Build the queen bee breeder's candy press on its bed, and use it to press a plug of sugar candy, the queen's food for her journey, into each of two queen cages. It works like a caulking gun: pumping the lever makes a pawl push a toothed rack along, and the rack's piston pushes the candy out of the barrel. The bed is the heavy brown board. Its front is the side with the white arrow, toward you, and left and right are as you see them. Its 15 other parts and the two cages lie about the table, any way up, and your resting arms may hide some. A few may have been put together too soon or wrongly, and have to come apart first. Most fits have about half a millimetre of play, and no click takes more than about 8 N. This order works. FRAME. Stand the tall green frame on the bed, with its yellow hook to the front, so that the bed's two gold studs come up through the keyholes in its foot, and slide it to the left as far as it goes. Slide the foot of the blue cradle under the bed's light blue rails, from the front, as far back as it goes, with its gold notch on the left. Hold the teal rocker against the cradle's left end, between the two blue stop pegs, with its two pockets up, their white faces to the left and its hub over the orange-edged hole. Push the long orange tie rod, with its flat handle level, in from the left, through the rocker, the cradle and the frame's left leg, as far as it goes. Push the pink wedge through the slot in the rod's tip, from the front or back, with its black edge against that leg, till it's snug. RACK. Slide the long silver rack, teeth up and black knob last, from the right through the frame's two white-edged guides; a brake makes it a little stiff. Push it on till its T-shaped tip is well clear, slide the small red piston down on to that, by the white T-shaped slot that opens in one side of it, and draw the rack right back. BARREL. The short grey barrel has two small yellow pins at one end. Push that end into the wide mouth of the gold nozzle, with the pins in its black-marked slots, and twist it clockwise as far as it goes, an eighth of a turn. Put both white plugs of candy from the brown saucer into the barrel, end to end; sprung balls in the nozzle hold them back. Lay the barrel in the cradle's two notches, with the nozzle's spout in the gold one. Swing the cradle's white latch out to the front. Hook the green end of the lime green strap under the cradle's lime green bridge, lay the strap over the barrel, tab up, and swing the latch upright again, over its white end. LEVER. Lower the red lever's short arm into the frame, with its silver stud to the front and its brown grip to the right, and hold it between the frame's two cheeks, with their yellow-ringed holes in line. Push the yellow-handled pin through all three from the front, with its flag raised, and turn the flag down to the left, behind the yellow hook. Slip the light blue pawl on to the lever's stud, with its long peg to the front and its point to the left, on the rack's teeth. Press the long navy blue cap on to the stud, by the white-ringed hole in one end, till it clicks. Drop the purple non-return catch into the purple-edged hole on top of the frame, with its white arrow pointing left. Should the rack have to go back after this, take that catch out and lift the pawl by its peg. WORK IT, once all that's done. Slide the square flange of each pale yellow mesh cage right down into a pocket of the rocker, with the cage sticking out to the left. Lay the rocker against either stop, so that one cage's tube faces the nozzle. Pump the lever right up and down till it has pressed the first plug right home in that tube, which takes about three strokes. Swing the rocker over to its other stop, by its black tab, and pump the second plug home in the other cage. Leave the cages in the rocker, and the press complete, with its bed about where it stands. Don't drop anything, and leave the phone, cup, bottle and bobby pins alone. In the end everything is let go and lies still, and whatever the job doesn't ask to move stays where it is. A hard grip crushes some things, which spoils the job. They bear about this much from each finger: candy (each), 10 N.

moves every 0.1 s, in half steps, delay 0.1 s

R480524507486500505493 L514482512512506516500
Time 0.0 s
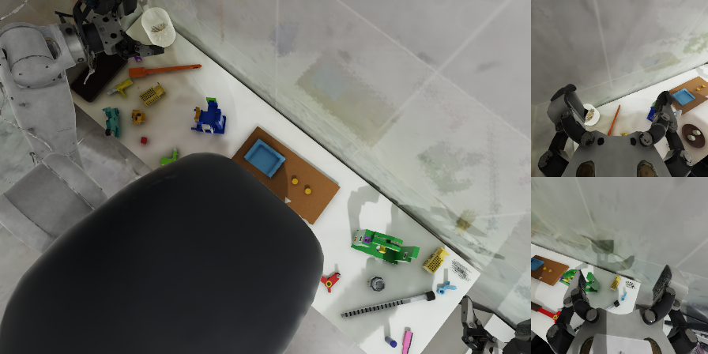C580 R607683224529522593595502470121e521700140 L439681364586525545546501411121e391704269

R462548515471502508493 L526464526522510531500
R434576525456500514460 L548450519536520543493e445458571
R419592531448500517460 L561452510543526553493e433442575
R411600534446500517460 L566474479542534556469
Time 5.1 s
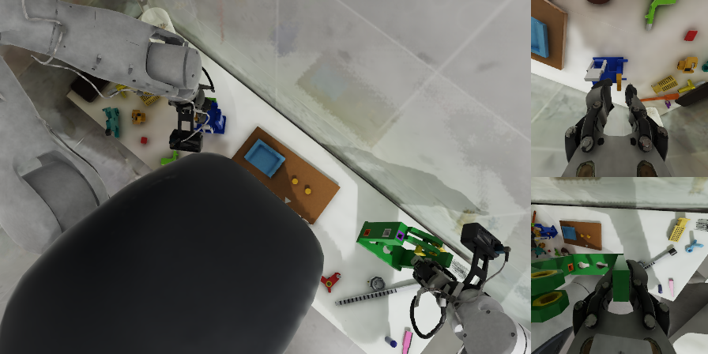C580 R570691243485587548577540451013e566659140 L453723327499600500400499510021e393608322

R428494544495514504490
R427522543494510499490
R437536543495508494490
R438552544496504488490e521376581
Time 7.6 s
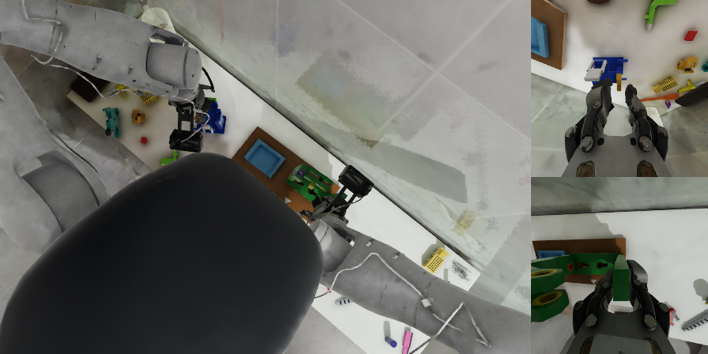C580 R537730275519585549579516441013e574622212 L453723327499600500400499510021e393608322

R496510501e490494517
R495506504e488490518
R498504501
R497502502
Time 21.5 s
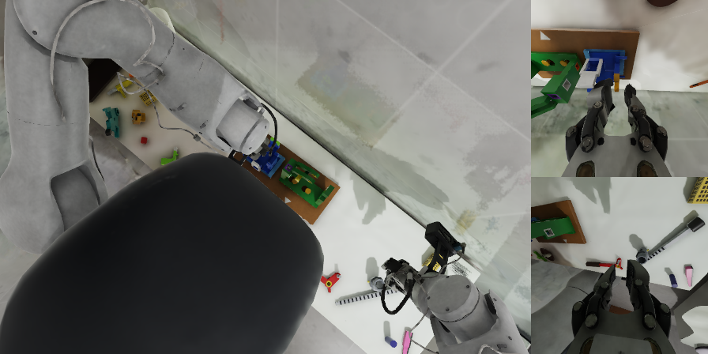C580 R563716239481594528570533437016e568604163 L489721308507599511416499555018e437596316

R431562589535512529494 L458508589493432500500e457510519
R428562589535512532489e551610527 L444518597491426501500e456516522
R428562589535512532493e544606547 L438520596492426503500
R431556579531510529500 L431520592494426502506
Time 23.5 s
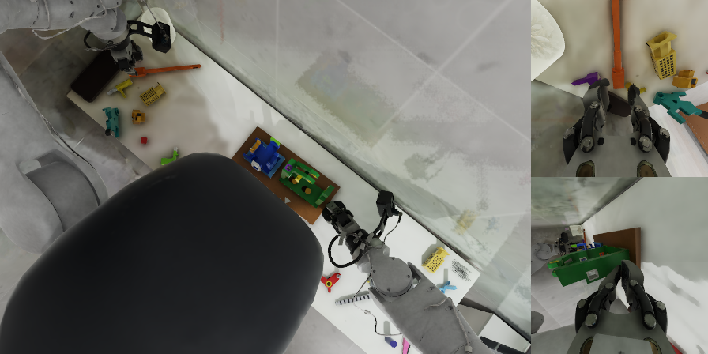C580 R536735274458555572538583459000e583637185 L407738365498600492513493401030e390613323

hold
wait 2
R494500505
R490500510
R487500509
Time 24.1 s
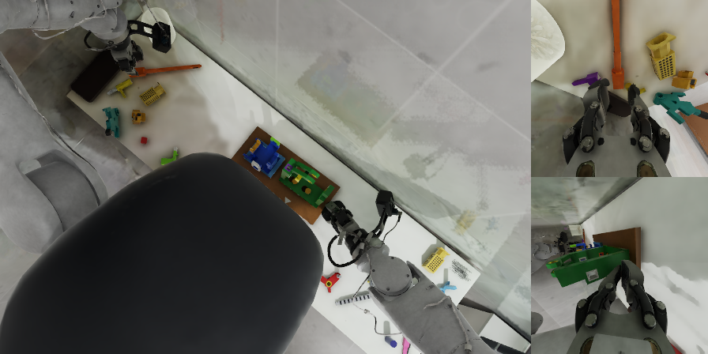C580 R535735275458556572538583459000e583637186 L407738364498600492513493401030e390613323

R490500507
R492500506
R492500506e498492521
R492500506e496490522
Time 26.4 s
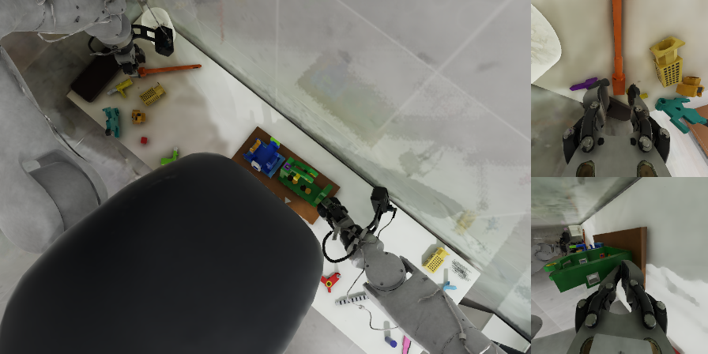C580 R533735277459556572538582458000e583636191 L408742364497600494514495401030e391616324

R496498501e498492514 L500516500
R496498501e498492514 L500508500
R496498501
R496498501 L502502503502500499470
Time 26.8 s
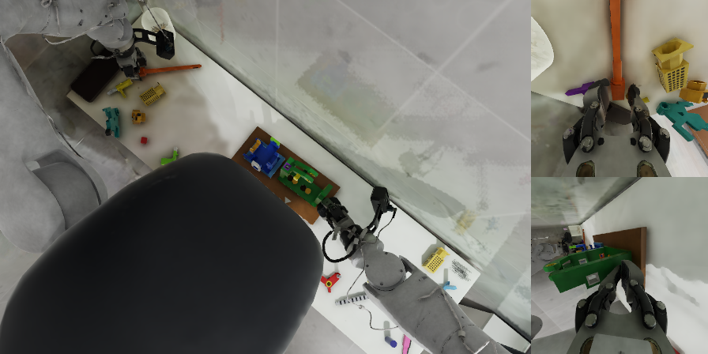C580 R533735277459556572538582458000e583635192 L408745364497600494514494401030e392618325

R496498501 L502502503502500499470
R496498501 L503500500500502500479
R496498501 L502500499499500498479
R496498501 L502500499499500498479
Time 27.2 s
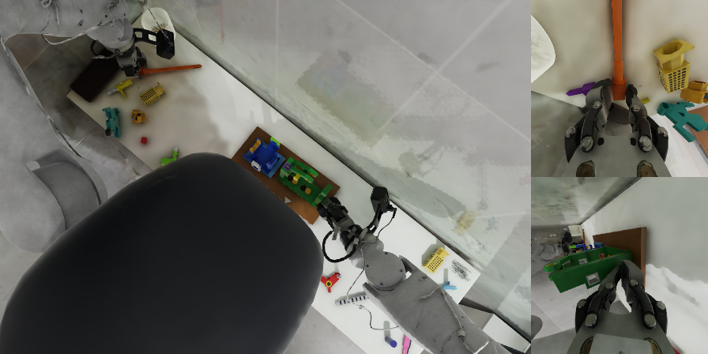C580 R533735277459556572538582458000e583635192 L408745364497600494514495401022e392617325

R508488487499496498500 L501480502
R520478473499492496500 L503460500500502500490
R542464442493480483500 L534466510506524501490
R552454418486466471500 L566480517508546501490e515492504
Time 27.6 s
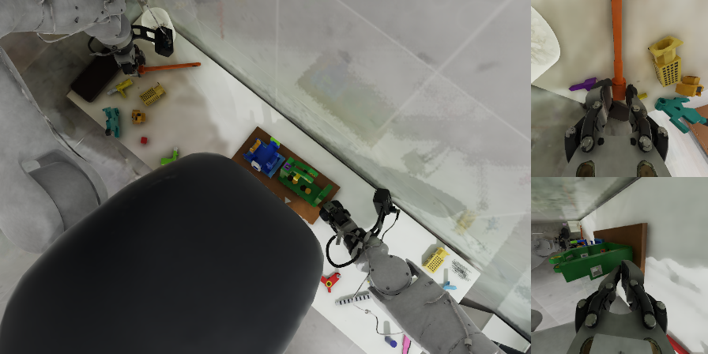C580 R535732272456558568543580459000e582631188 L409741365497600495510495401022e391615324

R565454409485464466514 L573494512506544498490e519504509
R574466400483466466509e470428423 L557504504503534498490
R580484396477472468512e468442435 L529520499500518500490
R580490398478476469506 L510530497
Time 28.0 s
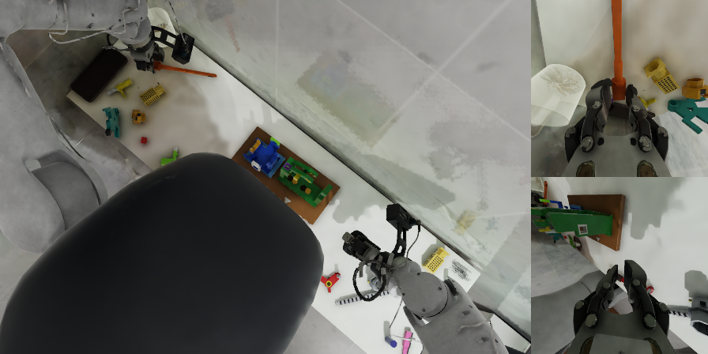C580 R546726251455576546570562465010e577615175 L420740367497600500483500401022e395615325

R581498397476478470511 L497526500
R580504396475480471508 L500516500
R580512396473482473509 L501506502
R579516394471486474505e483478490
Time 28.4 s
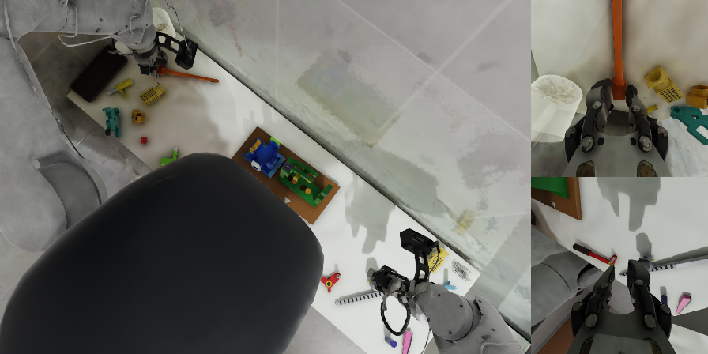C580 R561727230466591524586540470022e571605170 L421745366496600499483499402022e397618327

R579522394471488474500e489488491
R576524396472490475500
R570530398471492477500
R566534403471494477500
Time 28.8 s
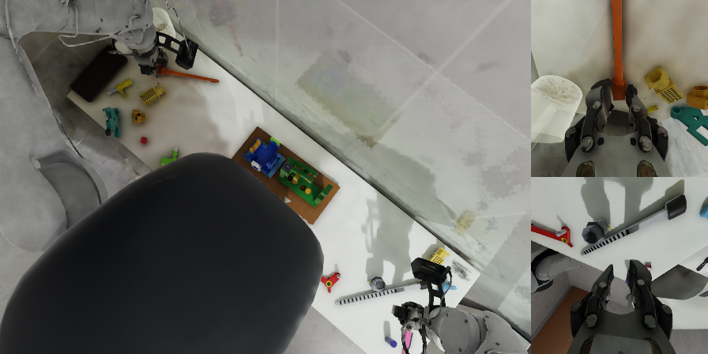C580 R577731208483598502595517473025e569602170 L421745367496600500482499402022e397618327

R546536427478498484500
R533536447483500490500e517526503
R516522471492500496500e513520493
R503508493
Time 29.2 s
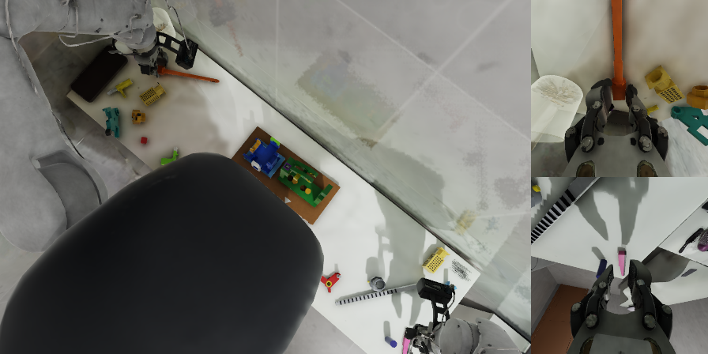C580 R586738195493599488596503473025e571604173 L421745367496600500482499402022e397618327

L500500500500500500514
L500500500500500500510
L500500500500500500507
hold
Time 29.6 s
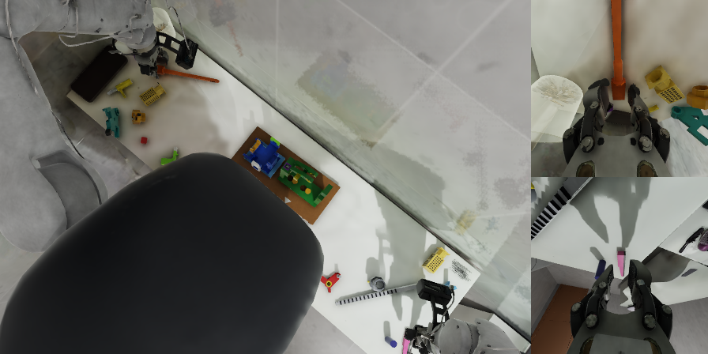C580 R586738195493599488596503473025e572605173 L421745367496600500482499402030e397618327

hold
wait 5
L503480500
L503458500
L497442492502484499500
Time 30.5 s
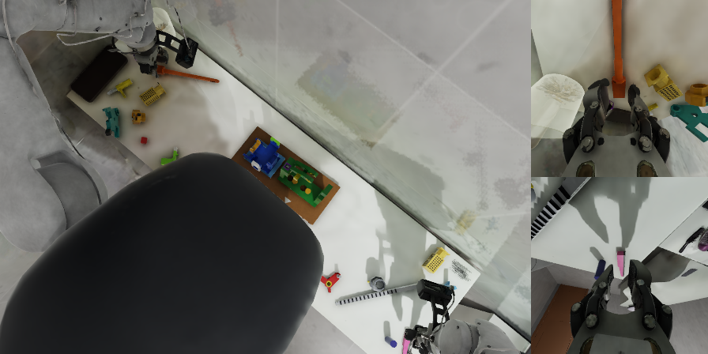C580 R586738194493599488596503473025e572605173 L421742367496600500482499402030e396616326

L490436483502466499500
L481444470503446498500
L472452461505430496500e432474453
L461464446502426496500e431478449
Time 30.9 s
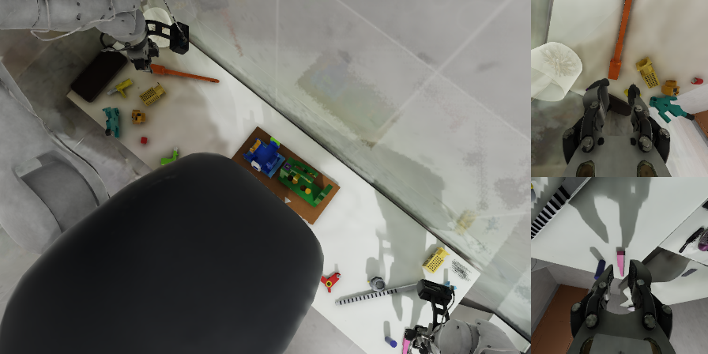C580 R586738194494599488596503473025e572605173 L418730363497600501513501401030e389608320

L465468441502426496500
L458474439500426497494
L453476438502426499494
L452482436502424499493
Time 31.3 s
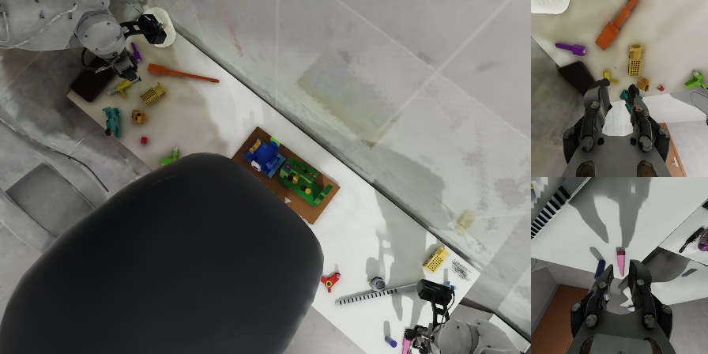C580 R586738194494599488596503473025e572605173 L410725351499600501564502423027e380602309

L452486433500426497500e476464446
L452492436500426497500e475472449
L456498438500424497500
L460506445502428499500
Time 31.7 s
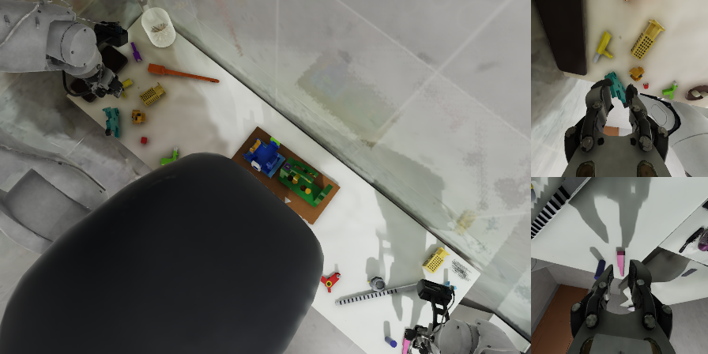C580 R586738194494599488596503473025e572605173 L401722339500600502595501469023e376595300

L465514451499432498500
L478520466499450498500
L487522482499466498500
L499514488499482498500
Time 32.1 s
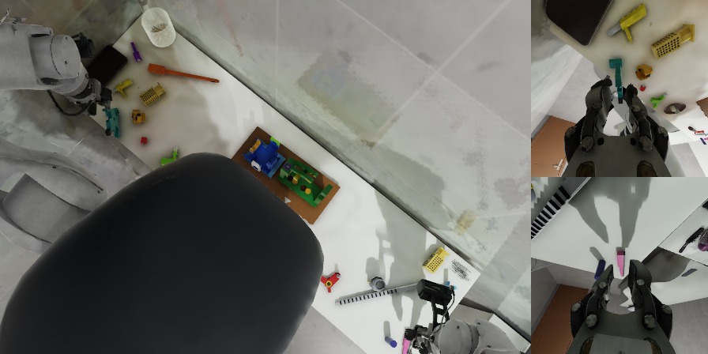C580 R586738194494599488596503473025e572605173 L395725332500600503599500512023e373594295

L498506494
L502502496
L501502494
L502502496
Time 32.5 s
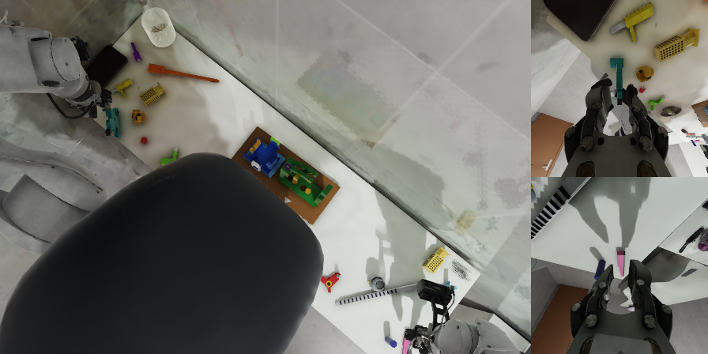C580 R586738194494599488596503473025e572605173 L395726331500600503599500517023e372595295

L502502496
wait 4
L499516498
L500534497
L499542498
L497542500
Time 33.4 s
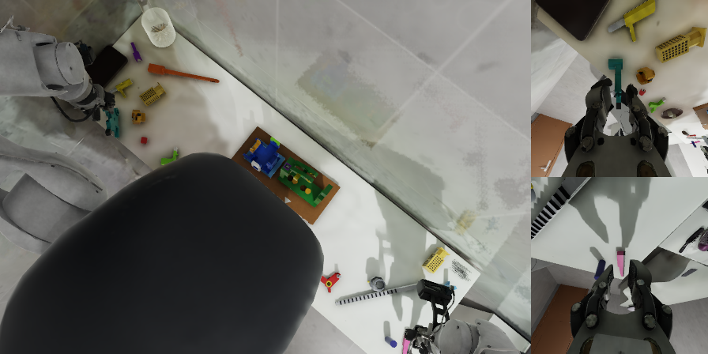C580 R586738194494599488596503473025e572605173 L395730331500600503599499517023e371598297

L496540501
L497538500
L497528500
L497522500
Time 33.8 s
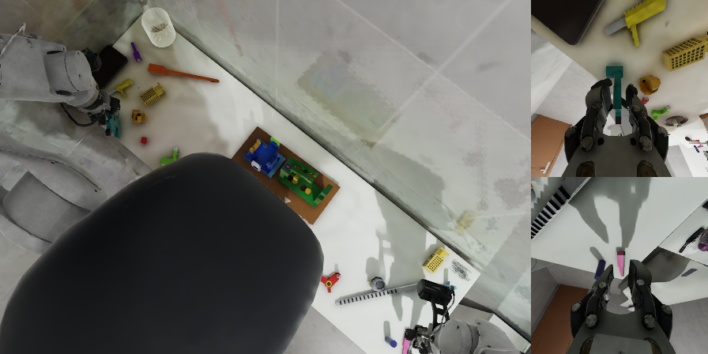C580 R586738194494599488596503473025e572605173 L395738331500600503599499517023e369605301

L496512501
L496504501
L497500502498500501478
L497500502498502501478
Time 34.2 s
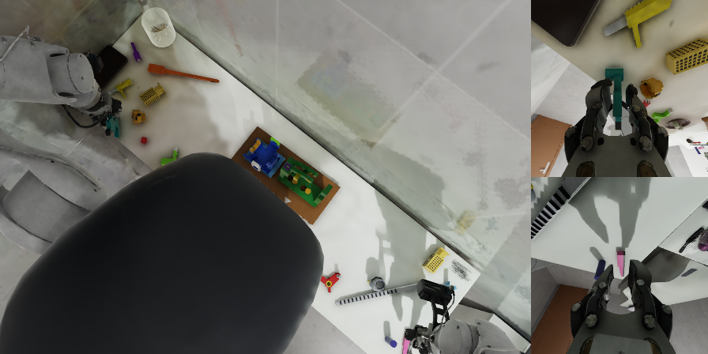C580 R586738194494599488596503473025e572605173 L395740331500600503598499517017e368607302

L498500501500502500488
L500500500500500500488
L500500500500500500488
R478492524 L503476500
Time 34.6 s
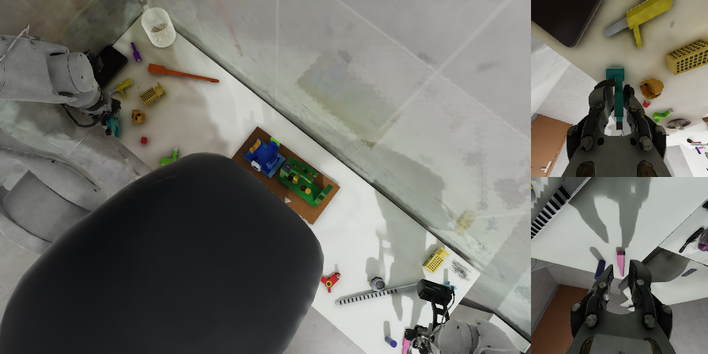C580 R586738194494599488596503473025e572605173 L395740331500600502599499517012e369606302

R454484545 L504450502
R427472573502492503500 L536430516497506500490
R412466583504486505500 L568424525495510496490
R406464592507470510500 L599432525493512493490
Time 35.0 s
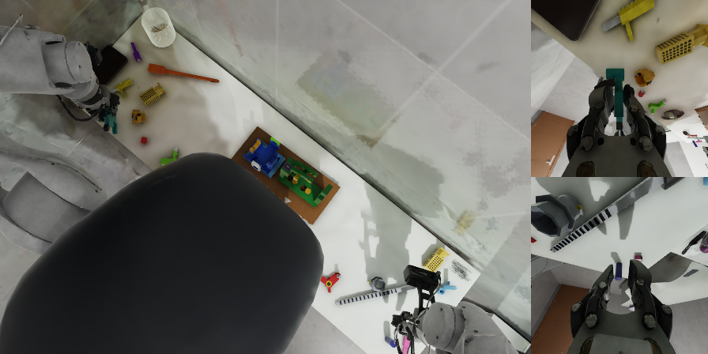C580 R576734205493599488597503475025e571603176 L399730331500600499599500515012e370601300

R403464592511456515500e502500516 L610442517490512493490
R404464589514450517500e505506514 L623458503488512487490
R403464592517446517500 L625470492487510485490
R407464589519444516500 L625484475482508486490
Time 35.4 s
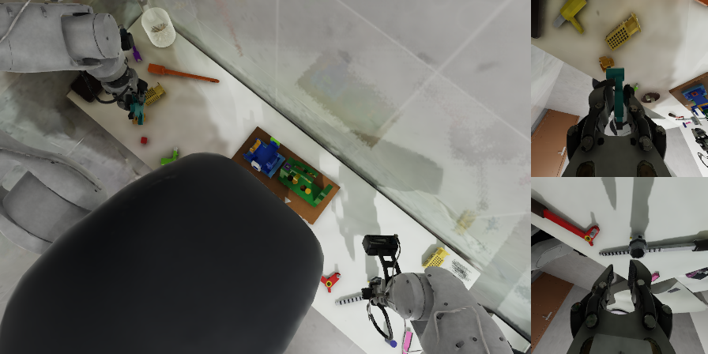C580 R557727223486599494599514506025e570602180 L421720333506599490600495507012e370605303

R405466588519440516500 L624490467481506484490e509572553
R405466588522440514500 L612496464483506483490e517566547
R407466589524440512500e505514545 L595500464482504486490
R405466588527438513495e507518547 L596506456479502485490
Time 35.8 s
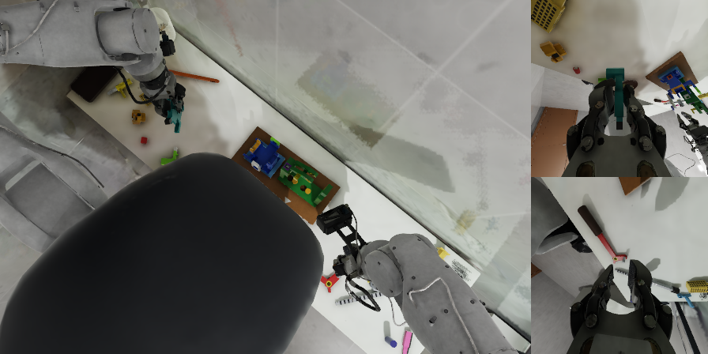C580 R538720241477597501585520548025e570601190 L445718326515596478599485504012e373617313

R404466589528438512495 L601508449476502483490e575486552
R404466589530440511495 L596514448476502483490e591472551
R404466589531440509500 L588520451478502486490
R405468588533440508500 L565524461482502488490
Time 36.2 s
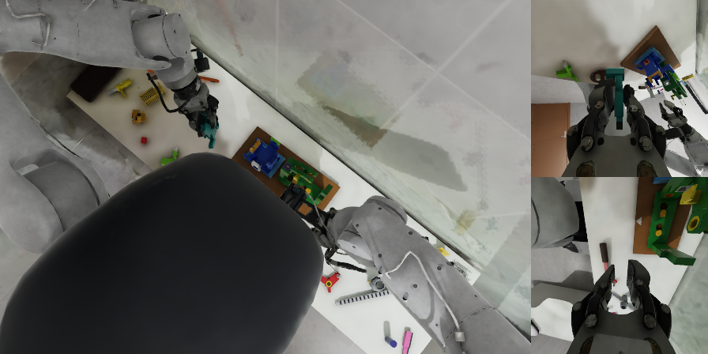C580 R519713260467594509554511583020e569604201 L466719316528588462596473508012e385619322

R403470587535440507500e493530566 L546526472487500492490
R401470586536442506500e492536567 L522516486493500497490
R398470588536442506500 L506506495
R400472587537444503500 L501500502
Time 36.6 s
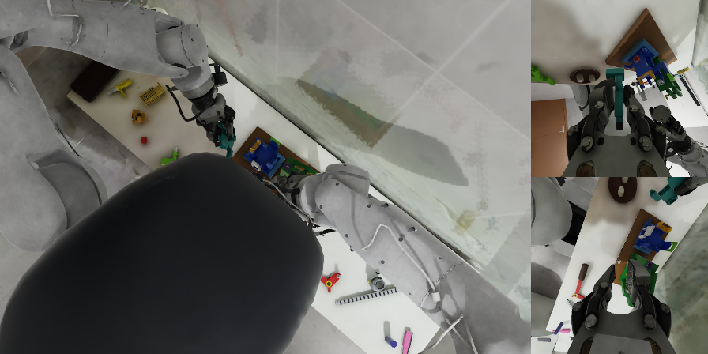C580 R500706278458589517514487598020e567609214 L474722311532583455595469510012e394620326

R400474587537448503500
R402480580528460502500
R406484575521472502500
R428496554511484502500e459526556
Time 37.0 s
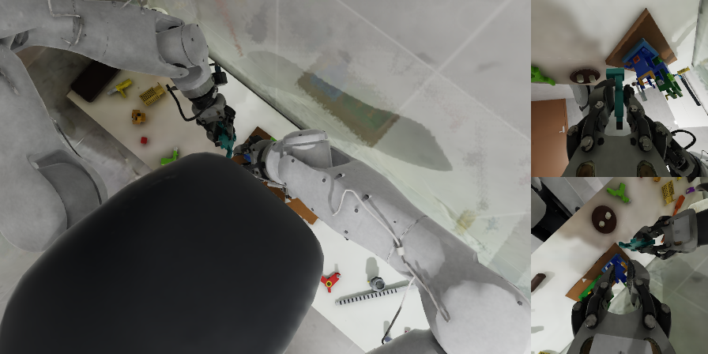C580 R482701296451584523482464592020e560614228 L474722311532583455595469510012e394620326

R448508537
R473508517
R487502502
hold
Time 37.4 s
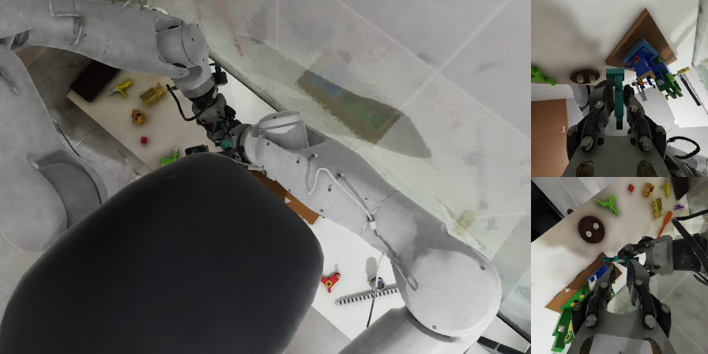C580 R473702303449583523478462590019e554617235 L474722311532583455595469510012e394620326

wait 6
R494512502
R489524505501502502500
R486530505
R489528505
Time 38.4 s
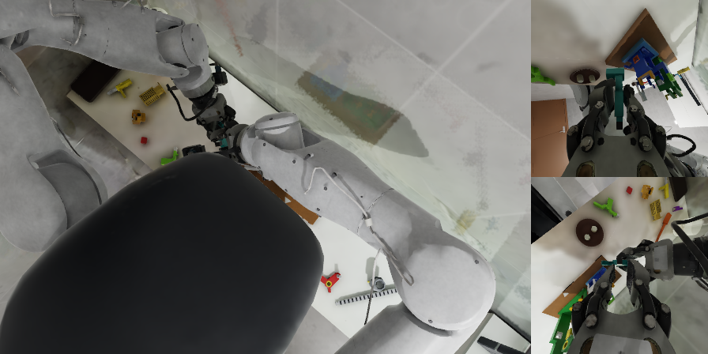C580 R471704303449582524479461590019e553619237 L474722311532583455595469510012e394620326

R491522504
R495518504
R500512503
R503506500
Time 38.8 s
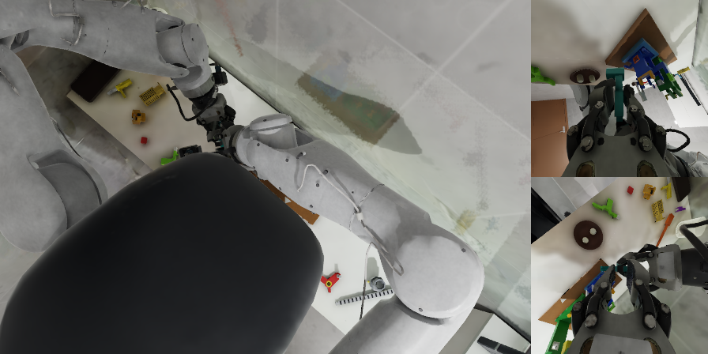C580 R469708304448582524479461590019e552621239 L474722311532583455595469510012e394620326

R504504499499500498481
R504504499499500498481
R504502502500500500491
R504502502500500500491
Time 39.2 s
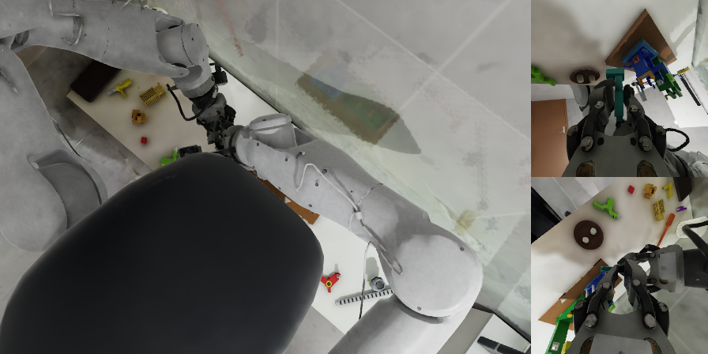C580 R469708304449583523479461590010e552621239 L474722311532583455595469510012e394620326

R503502500500500500491
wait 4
L500500497500500500514
L500500497500500500507
L500498500498500501505
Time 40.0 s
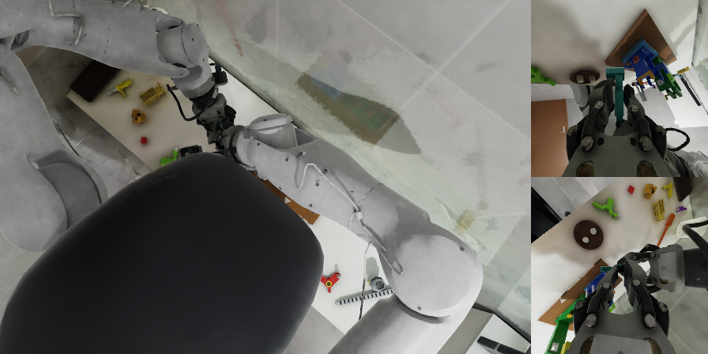C580 R469709304449583523479461590010e552622239 L474722311532583455595469509017e394620326

R496496501 L501500504
R496496501
R496496498
R496498498 L492480513
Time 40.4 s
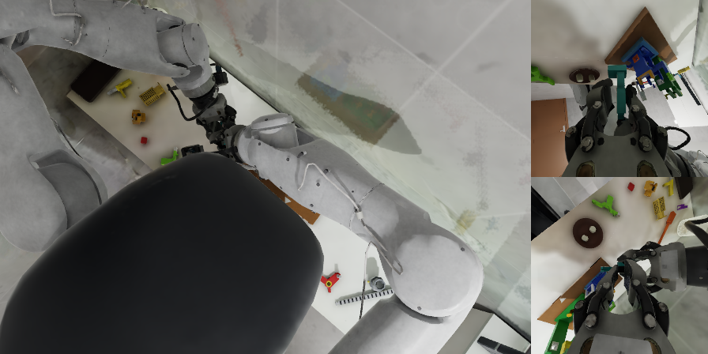C580 R470709304449583524479461590010e552622239 L474722311532583454595469510020e394619326

L485460523
L482448533
L482444533
L483454532519502499500
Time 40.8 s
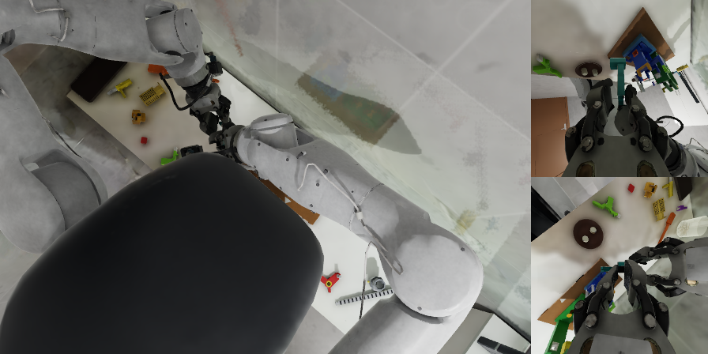C580 R469709304449583524479461590010e552622239 L471714315531583454595470509020e389618324

L487466529534506500500
L480478527549516499500
L470488534563524499500
L462496537562530500500e453490462
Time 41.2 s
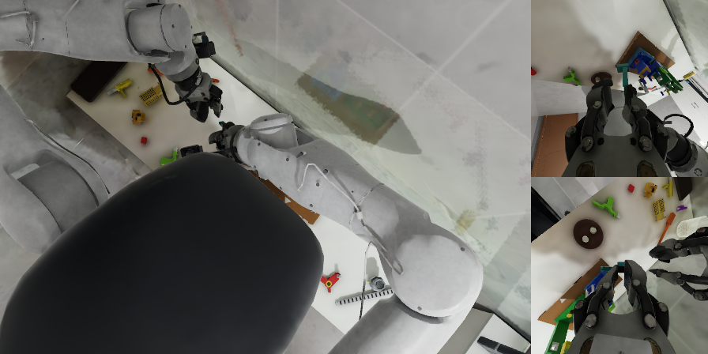C580 R469709304449583524479461590010e552622239 L466710323527594479595471492020e380617318

L458502540559534500500e462478461
L443512554554536500504
L441518552547538501500
L426526565545544505506
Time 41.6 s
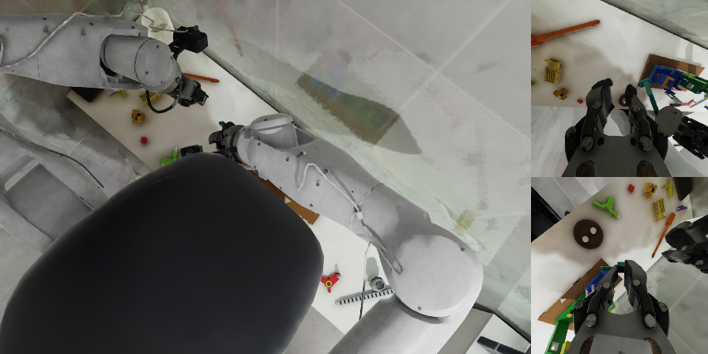C580 R469709304449583524479461590010e552622239 L456711334527595513588481457021e372613310

L414536569543550506500
L402546573536554509506
L400552574530558511505
L400558577521560515505
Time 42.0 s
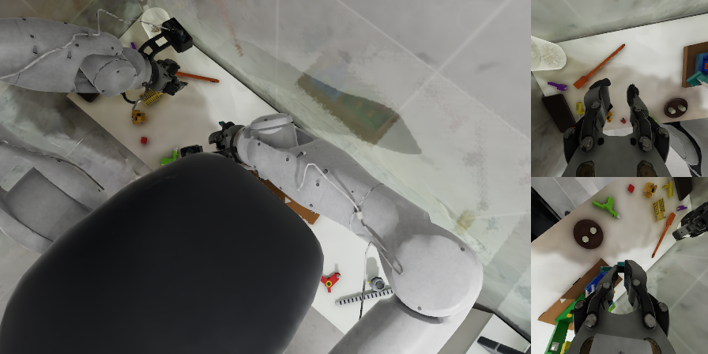C580 R469709304449583524479461590010e552622239 L442718349535589530562502422028e374602305

L404564572512562516500
L416562568501562519500
L423562560495562523500
L449550549489554523500e478592528
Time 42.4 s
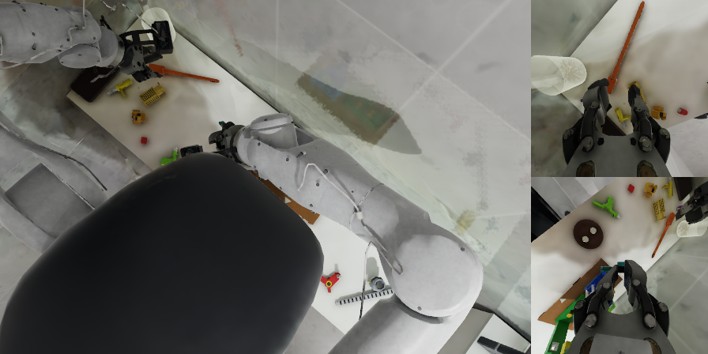C580 R469709304449583524479461590010e552622239 L425730361536592517516512402031e375609310

L467542533482544523500e472608520
L489526523486532518500
L497518517491520514500
L499512506493510507500
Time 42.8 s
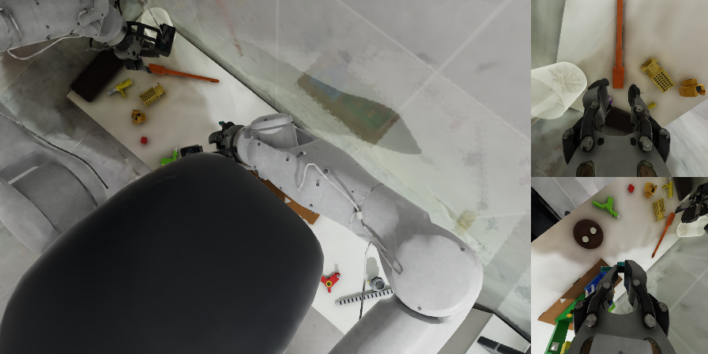C580 R469709304449583524479461590010e552622239 L419737367524597497484501401031e372625315

L496508501
L494504499
hold
hold
